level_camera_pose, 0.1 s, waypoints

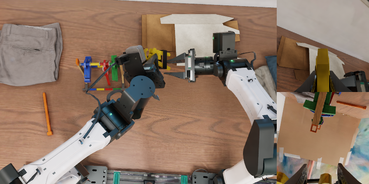R 92 711 302, -96 27 8, 0 27 -96, 35. L 41 628 297, 33 27 91, 82 -55 -13, 14. Camera 921, 0 96 30, 100 0 0
R523678326404527508500527404035 L510657324533527591582445487014

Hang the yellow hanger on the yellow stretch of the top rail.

R522675325403525506500525403036 L511658324535527590580442486000
